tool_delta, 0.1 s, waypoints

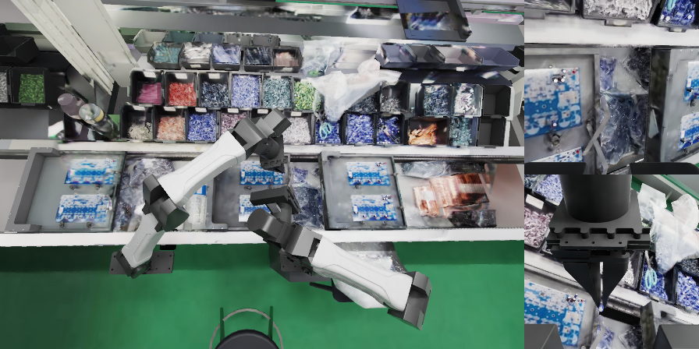R 123 697 176, 13 35 93, 88 -47 6, 23. L 108 701 241, 48 87 9, 87 -48 2, 3. Camera 956, 6 95 31, 100 -6 0

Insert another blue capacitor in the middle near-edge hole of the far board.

R497505503498500496501 L492517499495499498497
